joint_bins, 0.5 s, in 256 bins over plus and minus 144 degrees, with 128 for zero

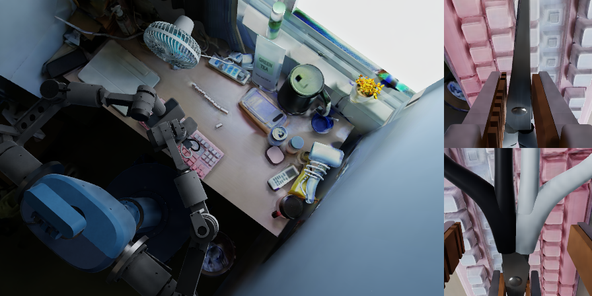R joints 3 112 -41 -85 -85 -19, 400 -7 94, 1 13 -99, -99 15 1, 50. L joints -5 97 -52 -106 80 -141, 406 31 90, -6 -28 -96, 99 -14 -2, 12. Camera 304 -301 1421, 12 11 -99, 63 -78 -1

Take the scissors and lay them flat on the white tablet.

132 117 118 130 124 143 255 128 120 121 127 129 132 0
